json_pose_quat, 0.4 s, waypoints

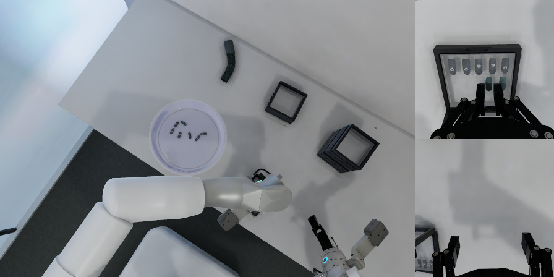R 469 -225 98, 36 12 -93, -30 -92 -24, 72. L 465 -27 24, 0 0 -100, 28 96 1, 11. Camera 397 95 1158, 11 7 -99, 53 -85 0
{"right": {"position": [0.469, -0.225, 0.098], "rotation": [0.094, -0.966, 0.171, -0.168], "gripper": 0.072}, "left": {"position": [0.465, -0.027, 0.024], "rotation": [0.002, 0.142, 0.990, 0.002], "gripper": 0.011}}

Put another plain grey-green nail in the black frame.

{"right": {"rotation": [0.093, -0.966, 0.173, -0.167]}, "left": {"position": [0.462, -0.027, 0.028], "rotation": [0.001, 0.142, 0.990, 0.004], "gripper": 0.012}}
